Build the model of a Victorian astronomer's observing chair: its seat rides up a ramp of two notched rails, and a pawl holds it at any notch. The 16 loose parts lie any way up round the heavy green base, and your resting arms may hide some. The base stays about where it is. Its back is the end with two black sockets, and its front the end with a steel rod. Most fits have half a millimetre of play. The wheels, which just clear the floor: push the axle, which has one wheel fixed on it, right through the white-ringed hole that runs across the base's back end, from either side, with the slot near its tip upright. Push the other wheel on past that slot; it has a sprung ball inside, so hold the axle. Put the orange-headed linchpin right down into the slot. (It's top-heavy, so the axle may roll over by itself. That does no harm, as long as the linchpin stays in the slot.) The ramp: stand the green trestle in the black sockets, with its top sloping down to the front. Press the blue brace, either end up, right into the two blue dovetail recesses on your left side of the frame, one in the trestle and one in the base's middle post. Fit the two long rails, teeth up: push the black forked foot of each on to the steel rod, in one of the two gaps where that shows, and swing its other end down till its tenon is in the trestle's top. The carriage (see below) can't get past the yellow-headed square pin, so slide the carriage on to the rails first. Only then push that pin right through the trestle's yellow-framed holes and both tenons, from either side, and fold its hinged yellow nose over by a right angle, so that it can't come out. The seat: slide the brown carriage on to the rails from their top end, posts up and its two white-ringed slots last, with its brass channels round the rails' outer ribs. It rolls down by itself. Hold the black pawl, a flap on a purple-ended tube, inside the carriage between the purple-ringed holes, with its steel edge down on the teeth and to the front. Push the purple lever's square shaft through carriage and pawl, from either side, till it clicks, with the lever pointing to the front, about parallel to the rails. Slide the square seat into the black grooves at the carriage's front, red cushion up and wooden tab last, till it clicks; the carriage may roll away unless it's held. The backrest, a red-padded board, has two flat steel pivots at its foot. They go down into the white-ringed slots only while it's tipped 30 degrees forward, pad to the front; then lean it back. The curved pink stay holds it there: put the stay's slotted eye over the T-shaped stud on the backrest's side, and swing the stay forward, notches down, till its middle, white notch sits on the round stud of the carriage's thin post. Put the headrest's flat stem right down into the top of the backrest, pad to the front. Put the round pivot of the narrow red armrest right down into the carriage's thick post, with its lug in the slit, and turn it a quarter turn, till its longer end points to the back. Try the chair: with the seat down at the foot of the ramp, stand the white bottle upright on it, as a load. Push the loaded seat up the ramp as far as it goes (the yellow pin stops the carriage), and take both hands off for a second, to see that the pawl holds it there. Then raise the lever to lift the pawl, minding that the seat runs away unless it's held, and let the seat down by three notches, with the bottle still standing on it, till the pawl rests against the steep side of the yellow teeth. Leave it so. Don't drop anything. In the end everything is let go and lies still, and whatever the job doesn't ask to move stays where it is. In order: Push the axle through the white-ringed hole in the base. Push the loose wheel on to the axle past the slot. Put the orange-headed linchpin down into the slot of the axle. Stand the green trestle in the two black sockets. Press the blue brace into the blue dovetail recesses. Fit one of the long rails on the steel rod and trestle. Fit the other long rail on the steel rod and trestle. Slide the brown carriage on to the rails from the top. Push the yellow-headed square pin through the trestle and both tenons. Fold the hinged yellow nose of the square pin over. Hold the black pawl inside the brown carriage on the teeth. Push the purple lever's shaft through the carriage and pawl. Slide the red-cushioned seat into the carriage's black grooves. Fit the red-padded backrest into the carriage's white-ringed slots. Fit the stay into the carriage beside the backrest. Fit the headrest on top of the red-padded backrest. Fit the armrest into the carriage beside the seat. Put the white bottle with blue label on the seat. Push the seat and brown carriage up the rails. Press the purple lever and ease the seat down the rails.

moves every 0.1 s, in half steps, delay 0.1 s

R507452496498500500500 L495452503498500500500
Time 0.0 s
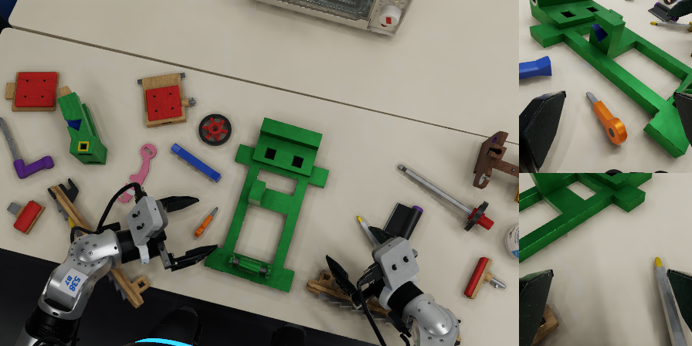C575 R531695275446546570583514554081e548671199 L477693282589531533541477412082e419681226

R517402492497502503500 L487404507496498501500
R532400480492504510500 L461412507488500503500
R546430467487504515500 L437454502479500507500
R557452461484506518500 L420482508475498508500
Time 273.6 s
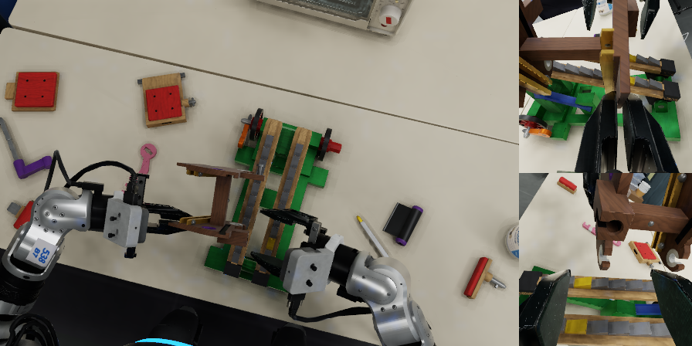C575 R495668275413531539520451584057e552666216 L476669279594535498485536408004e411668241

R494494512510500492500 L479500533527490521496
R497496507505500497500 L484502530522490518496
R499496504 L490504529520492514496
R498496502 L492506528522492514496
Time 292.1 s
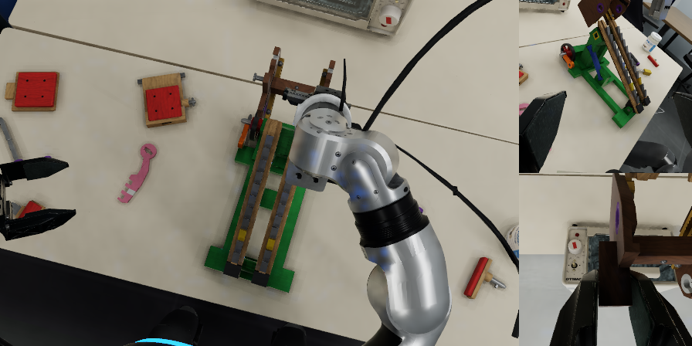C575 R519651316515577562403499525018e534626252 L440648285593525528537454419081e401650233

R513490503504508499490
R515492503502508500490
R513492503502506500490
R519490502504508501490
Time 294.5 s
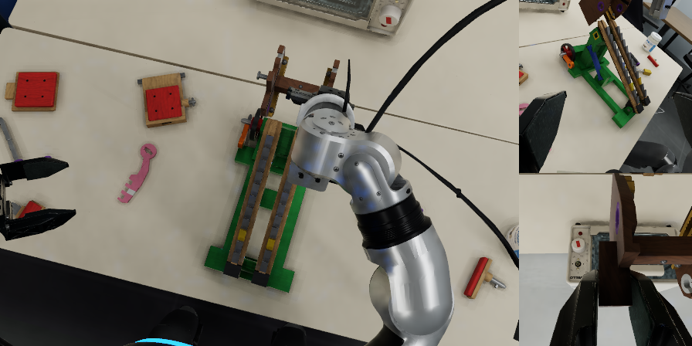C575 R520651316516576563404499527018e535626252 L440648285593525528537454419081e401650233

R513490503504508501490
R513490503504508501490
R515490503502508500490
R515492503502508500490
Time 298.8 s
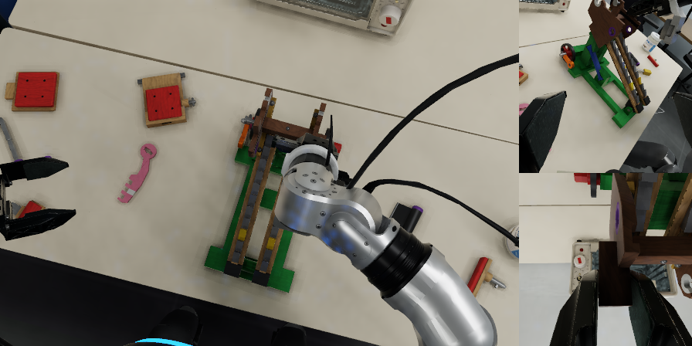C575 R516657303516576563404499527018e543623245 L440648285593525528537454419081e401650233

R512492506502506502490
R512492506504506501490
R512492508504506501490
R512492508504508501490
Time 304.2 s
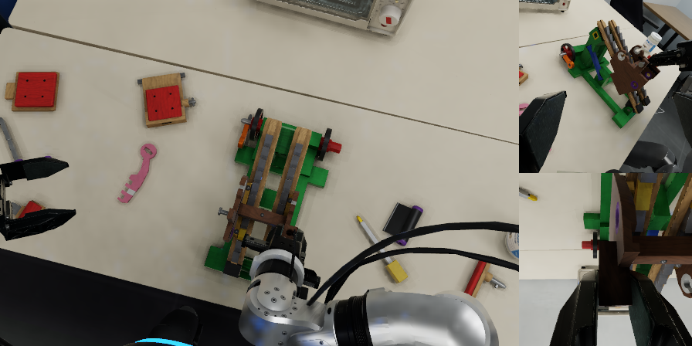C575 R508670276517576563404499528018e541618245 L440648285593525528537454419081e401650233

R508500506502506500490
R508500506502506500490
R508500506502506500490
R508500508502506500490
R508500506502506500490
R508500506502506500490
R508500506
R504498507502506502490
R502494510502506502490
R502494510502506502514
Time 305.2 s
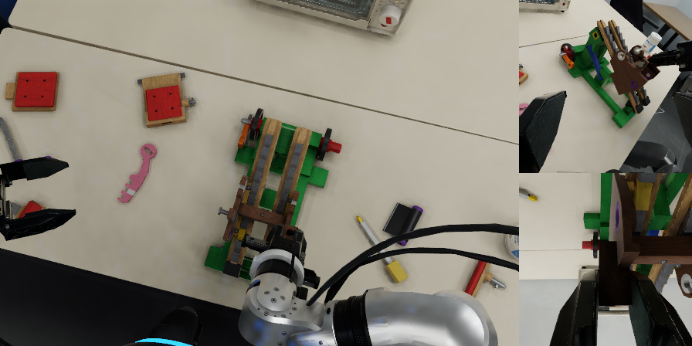C575 R508670276518576563404499529018e541618245 L440648285593525528537454419081e401650233

R504496507502506502512e494490499
R504496507504504501509e494492499
R507500503
R506504501
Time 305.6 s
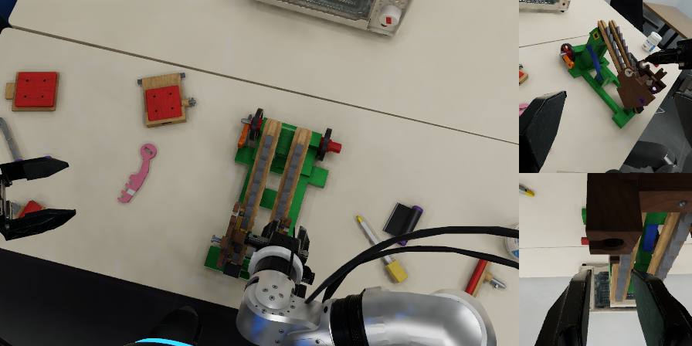C575 R508669277519575563405498530028e540617245 L440648285593525528537454419081e401650233

R505500503
R503500503
R505500503
R505500503
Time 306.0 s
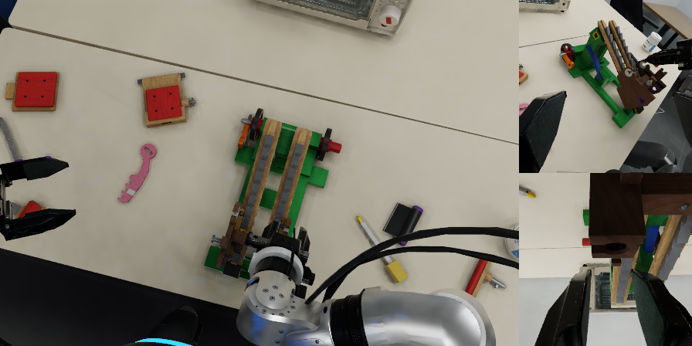C575 R508669277518575563404498530028e540617245 L440648285593525528537454419081e401650233

R505500503
R505500505
R505500505
R505500503
R505500503
R505500503
R505500503
R505500503
R505500503
R505500503
R504500501
R504500501
R504500501
R505500503
R505500503
R504500501
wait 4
R493478479492504508500
R484452456486506518500
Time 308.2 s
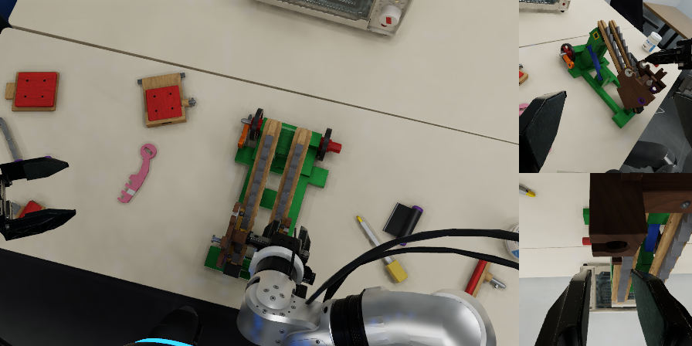C575 R508668277518575563405497531028e541617244 L440648285593525528537454419081e401650233

R484464454479510527500
R486492466478512532500
R493510479477516534500e523500474
R499510486479518535500e524502470
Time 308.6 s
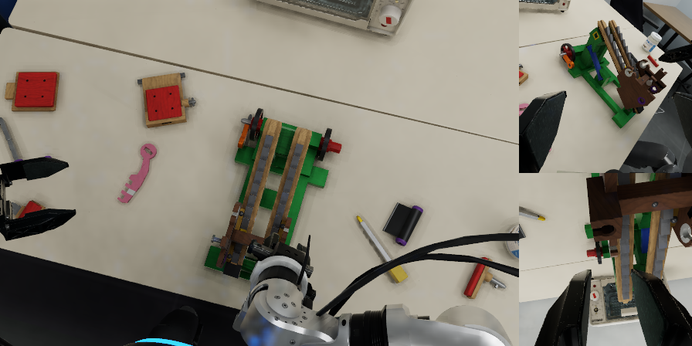C575 R506665270509585552409485540028e545616239 L440648285593525528537454419081e401650233

R506510488479522535500
R508514488479524533500
R510508488481524533500
R514506489481526533500
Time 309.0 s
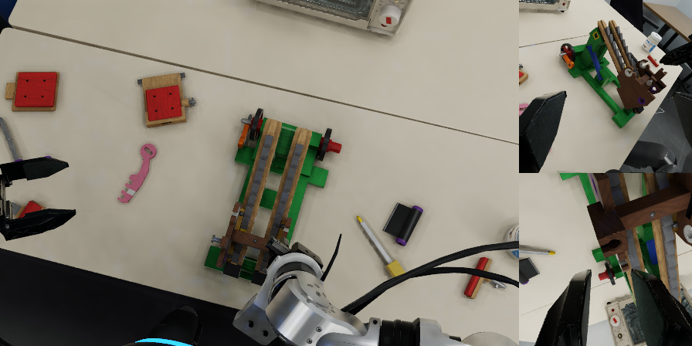C575 R508667267498591541421474555028e551617232 L440648285593525528537454419081e401650233

R518504488483526533500
R519502485482526531500
R525500484482528529533
R529500481482530529533
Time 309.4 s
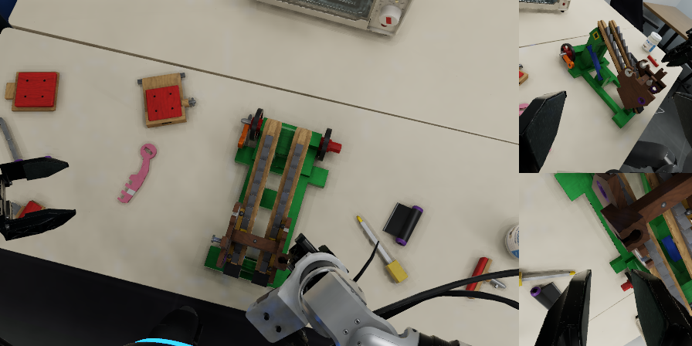C575 R513668265488594533438468571041e555620224 L440648285593525528537454419081e401650233

R525502484482530531520
R520502487485528532500
R510504498486524536500
R503506505488524538500
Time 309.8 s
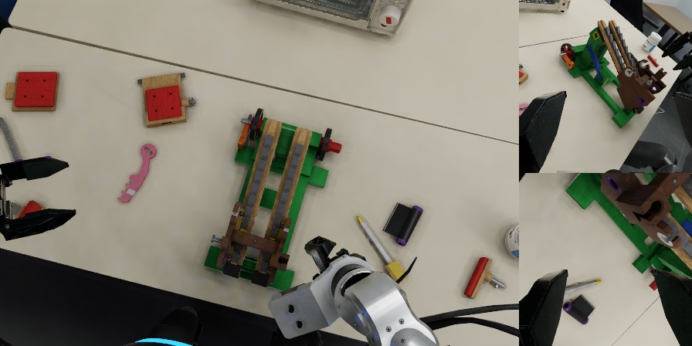C575 R518668262477594527459466585061e557622215 L440648285593525528537454419081e401650233

R499508513490524539500
R500508516490526539500
R504510518492526539500
R506510519492528539500
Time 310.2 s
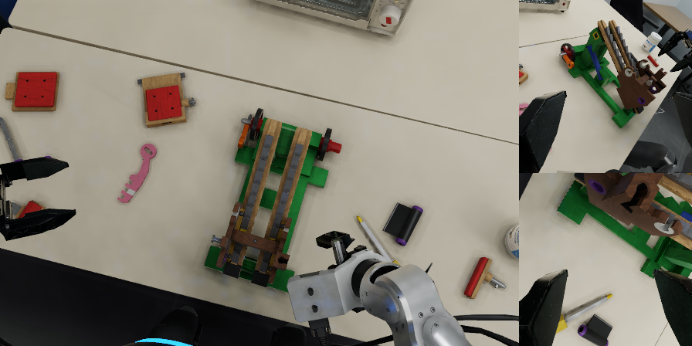C575 R519671265461589526480465591061e558623212 L440648285593525528537454419081e401650233

R512508518494530538500
R515508519494530538500
R520510518494532536500
R524510515495534534500
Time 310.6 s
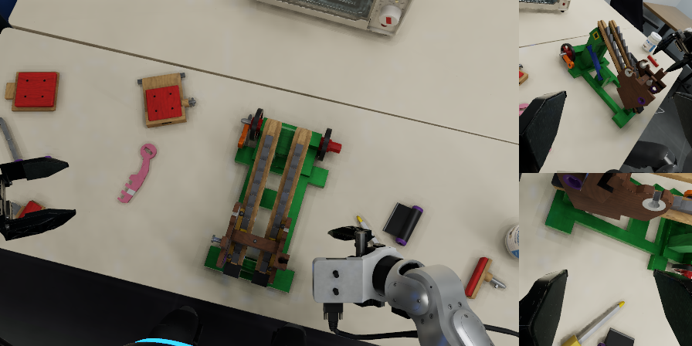C575 R522674267449581530504468595061e558624211 L440648285593525528537454419081e401650233

R530510514495536532500
R533512511495536532500
R537514510494536530500
R543516507496538530500
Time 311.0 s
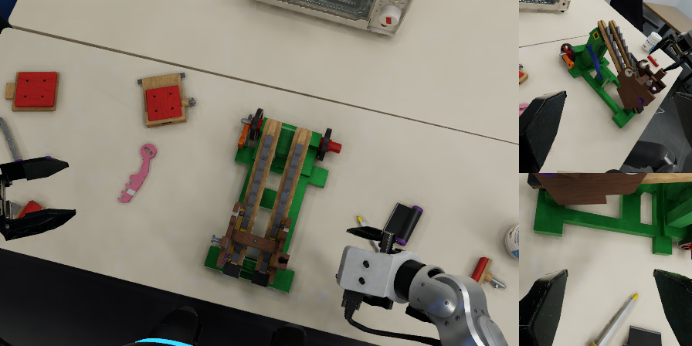C575 R528677268443573538529475592061e558625209 L440648285593525528537454419081e401650233

R546518504496540528500
R551518501496542526500
R554518496497542523500
R557520491497544523500
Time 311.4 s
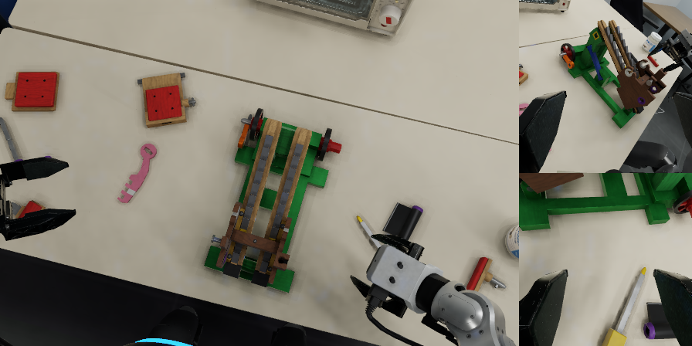C575 R536682267444567548553485583061e558626207 L440648285593525528537454419081e401650233

R560522486497544521500
R560522484496542517500
R545512490498530511500
R539510489498526509500
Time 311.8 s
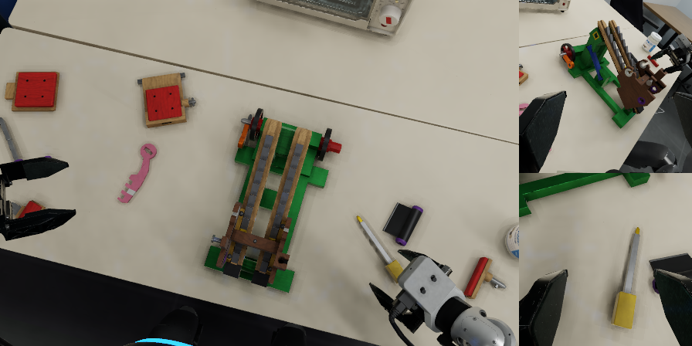C575 R545687264449564557571495570061e558627206 L440648285593525528537454419081e401650233

R536510488498526509500
R538510487498526509500
R535506490499522506500
R529506491501518504500
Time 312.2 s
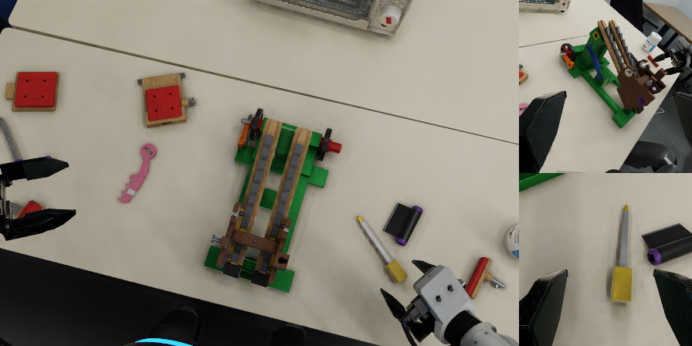C575 R550689261453563562579499561061e558627206 L440648285593525528537454419081e401650233

R524504490500514502500
R521504493500514502500
R521504493498514502500
R523504493498514502500
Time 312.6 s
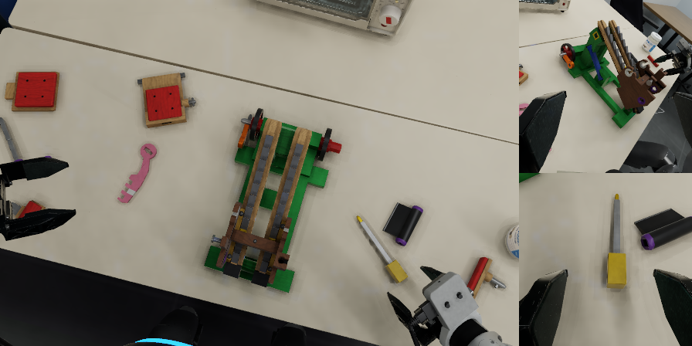C575 R552690260456563564582501557061e558627205 L440648285593525528537454419081e401650233

R523504491498514502500
R517502494500510502500
R512498497500508502500
R510498500
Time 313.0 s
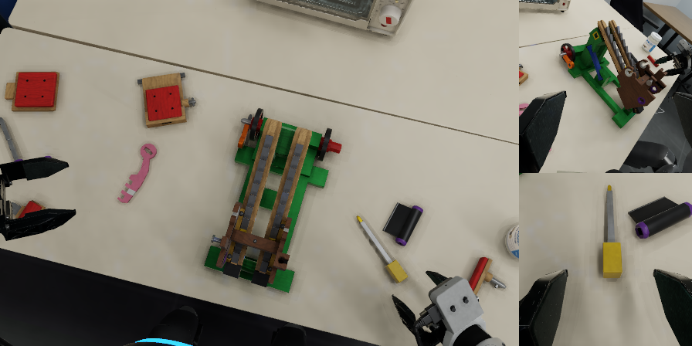C575 R554691259458563565585502553061e558627205 L440648285593525528537454419081e401650233

R508498500
R508498500
R506498499
R506498501
R508498500
R506498501
R508498500
R508498500
R506498501
R506498501
R506498501
R506498501
R506498501
R506498501
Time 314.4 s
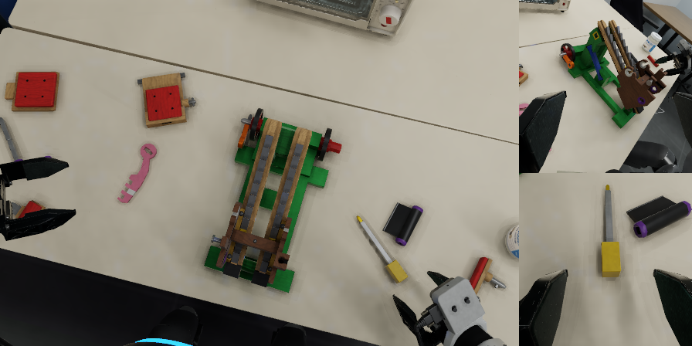C575 R554691259458563565585502552061e558627205 L440648285593525528537454419081e401650233

R504500499
R504500499
R503500497
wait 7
R495516513500500498479
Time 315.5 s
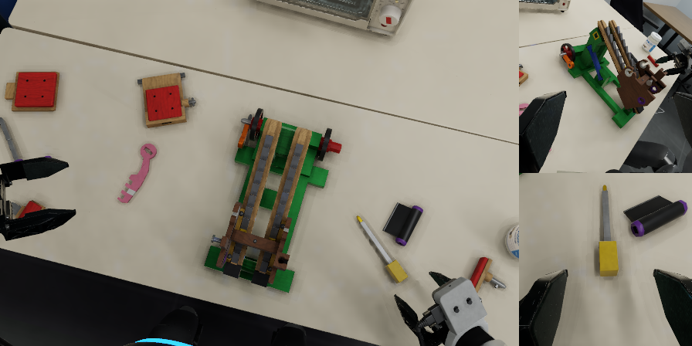C575 R555691259459563566586502551061e559628206 L440648285593525528537454419081e401650233

R489530523500500498479
R487536525499500496489
R491528516
R493520514
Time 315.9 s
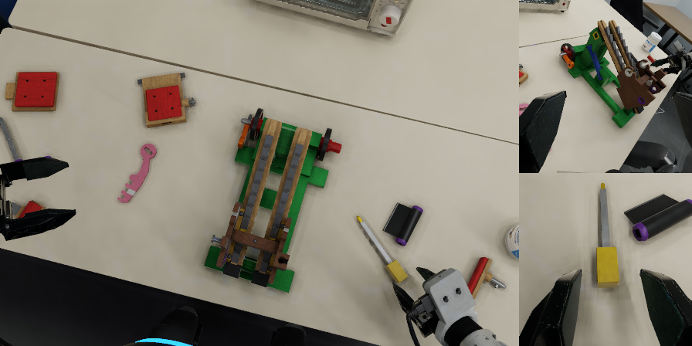C575 R553696263460563566586502550041e560630209 L440648285593525528537454419081e401650233

R490518512
R490516512
R492514510
R494512508
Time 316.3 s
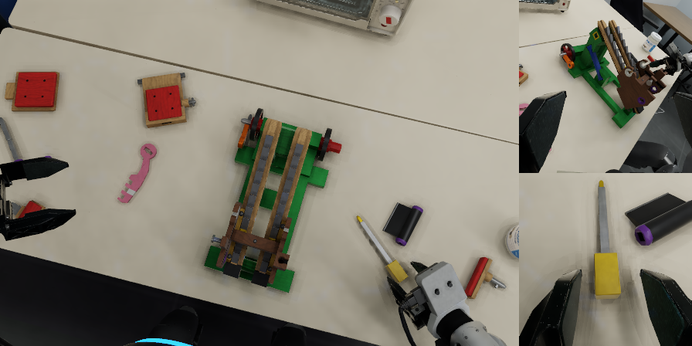C575 R552698265461563566586501550041e560632211 L440648285593525528537454419081e401650233

R494512510
R492514510
R492512508
R495506505
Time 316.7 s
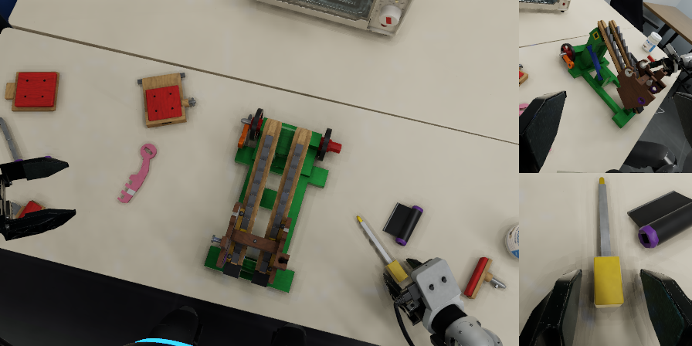C575 R551700266461564566586501550041e560634212 L440648285593525528537454419081e401650233

R497504503
R497502503
R497502503
R496500501
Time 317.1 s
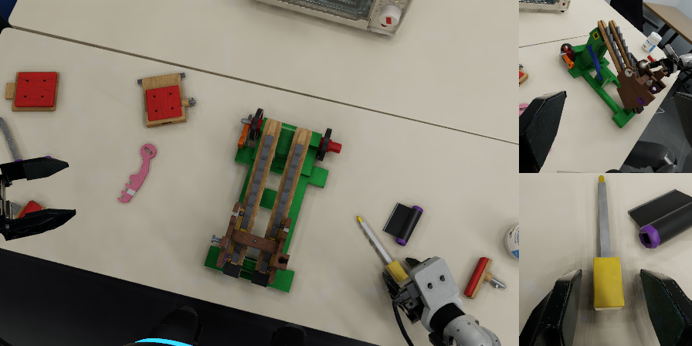C575 R551701266461564566586501550041e560634213 L440648285593525528537454419081e401650233

R496500501
R494500501
R494500501
R496500501
R494500501
R494500501
R494500501
R494500501
R494500501
R497500503
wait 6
R496500501500498500500
R496502499498496500500
R496502499
hold
hold
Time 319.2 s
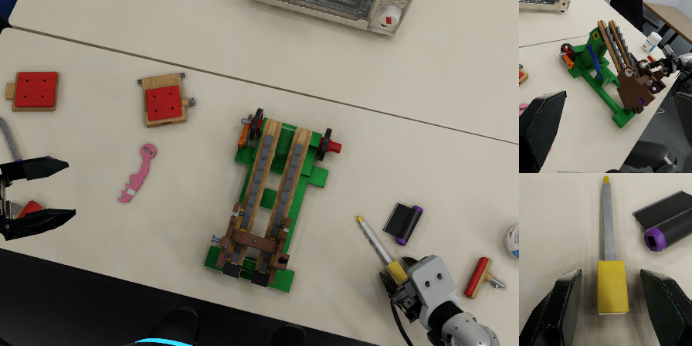C575 R550701266459564565585502552041e560634213 L440648285593525528537454419081e401650233

hold
R502498502502502500460
R502498502502504502460
R502488502502502502474
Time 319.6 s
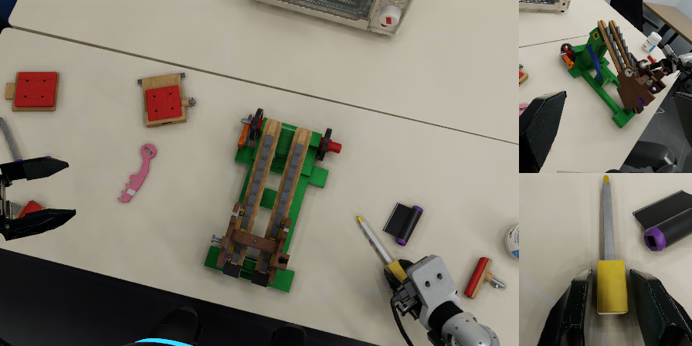C575 R550701267459564565585502552017e560634213 L440648285593525528537454419081e401650233

R500480500500502500483
R500460498500502500483
R497448497498500502483
R495464495
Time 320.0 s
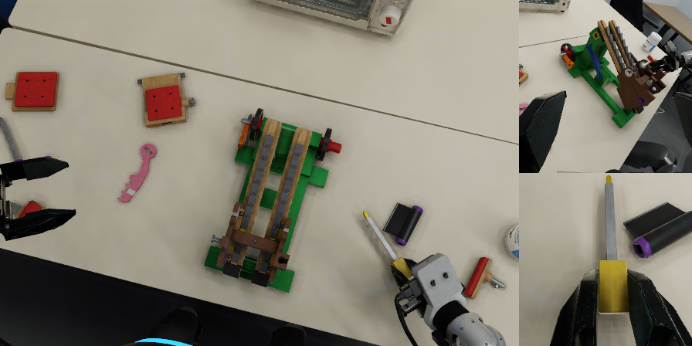C575 R551694267461564566586500550017e560631211 L440648285593525528537454419081e401650233

R493488497
R493500497
hold
hold
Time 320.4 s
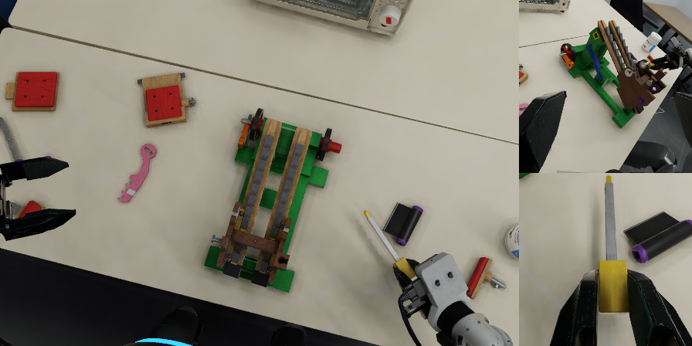C575 R551693267460564565586502551017e559629209 L440648285593525528537454419081e401650233

R511494520509496486490
R523490540519494473490
R534492550522492462490
R538492549522492460490
R535490547522492460490
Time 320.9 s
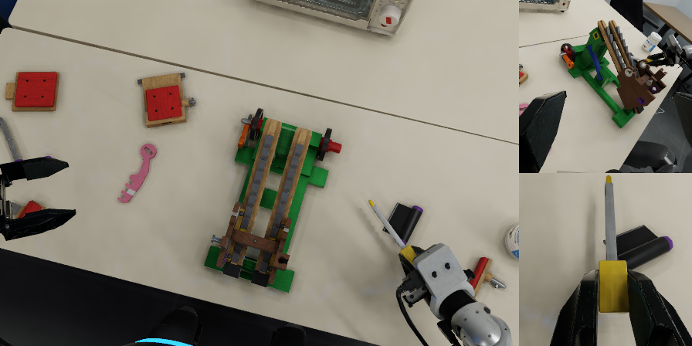C575 R555693273468564570582481554017e560630212 L440648285593525528537454419081e401650233

R533486548524492460490
R532480550526492461490
R530478553526490461490
R526474553529490463490
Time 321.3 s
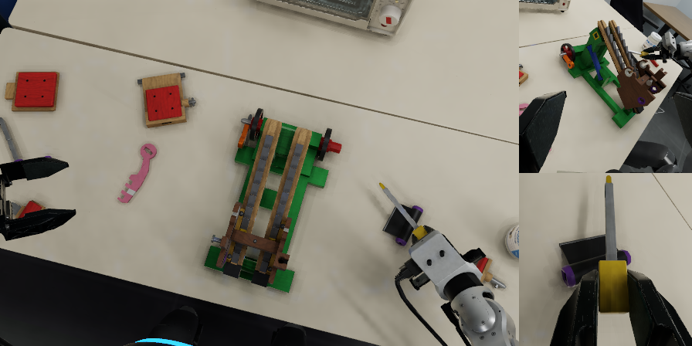C575 R560691281478561577571456555017e560632215 L440648285593525528537454419081e401650233

R526470552529492463490
R522464550531492464490
R518462551531492464490
R513458550533490466490
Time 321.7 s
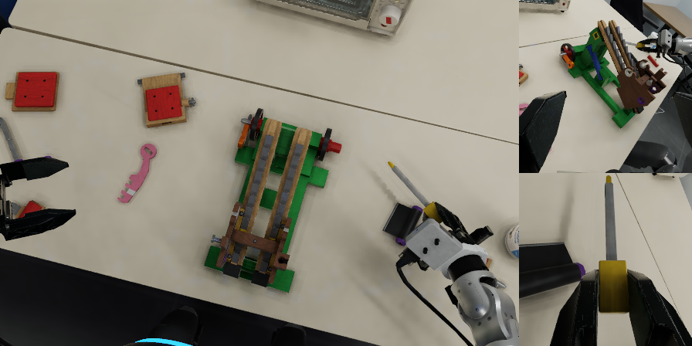C575 R563687290486551585555433550017e560634219 L440648285593525528537454419081e401650233

R511456551533490466490
R509454547536490467490
R506452546536490467490
R501450543536490469490
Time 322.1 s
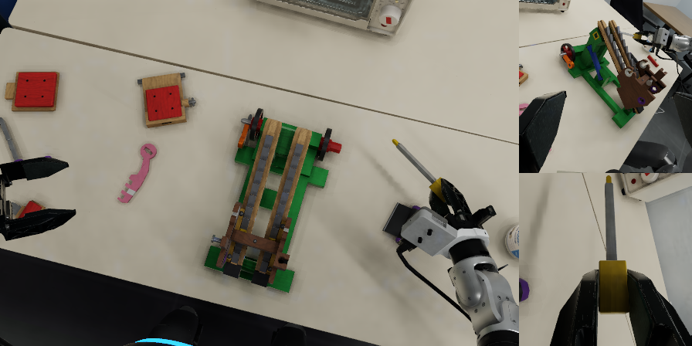C575 R564681298488537592537415538017e559636223 L440648285593525528537454419081e401650233

R499448541536488469490
R494448538537488471490
R491446535539488471490
R489448531539488473490
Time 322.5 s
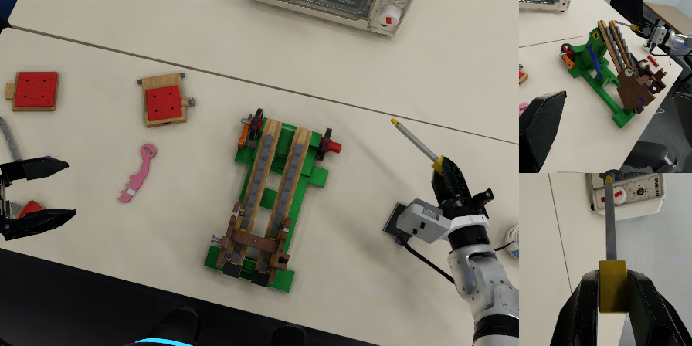C575 R563675304486520597519404522017e558638226 L440648285593525528537454419081e401650233

R488448527539488473490
R485450524539486473490
R484454518539486473490e493520516
R478458513539484475490e491522516
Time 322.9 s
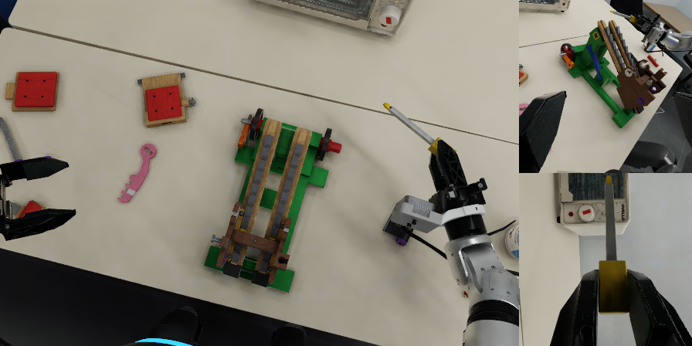C575 R559668308478501597502400502017e557641230 L440648285593525528537454419081e401650233

R477460509539484475490
R474464504537482475490
R473474498535480476490
R469488489534478478490
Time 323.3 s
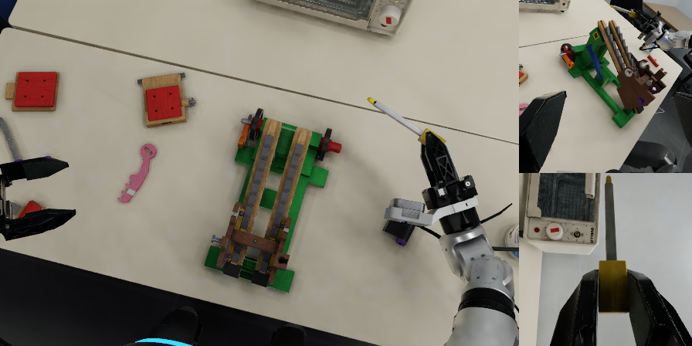C575 R553663309465484592490403479017e555646234 L440648285593525528537454419081e401650233

R465500479532476478490
R465516471525476484490
R469522472520478489490
R476522475513482493490
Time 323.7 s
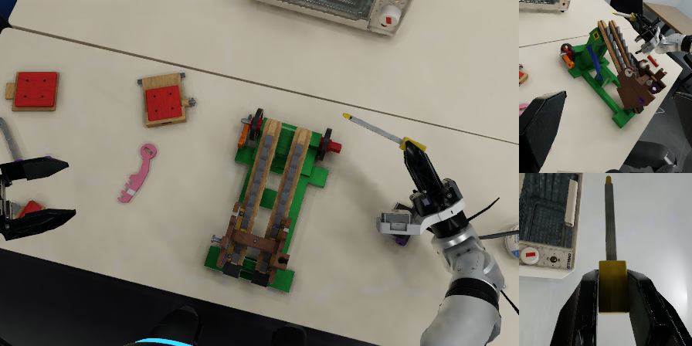C575 R546666305449474582487408463017e551650237 L440648285593525528537454419081e401650233

R481516480511486493490
R488508484507490494490
R488508490505492497490
R488508494
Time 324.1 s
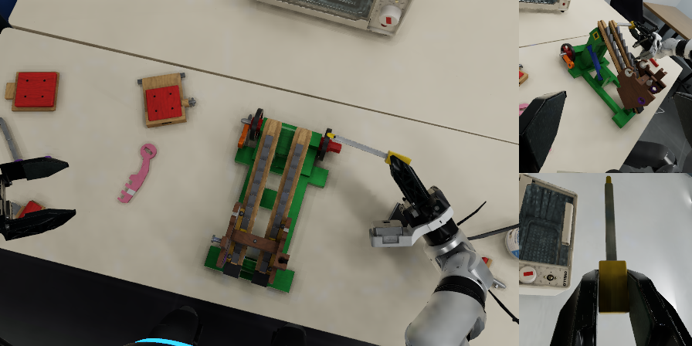C575 R543669302443471577488410458017e549654238 L440648285593525528537454419081e401650233

R489508496
R489506496502498498490
R489508498500496500490
R489508498
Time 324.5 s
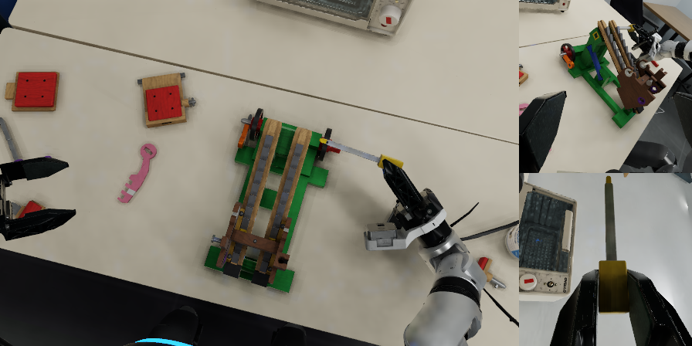C575 R540671301441471576489410457017e549655238 L440648285593525528537454419081e401650233

R493506497
hold
hold
hold
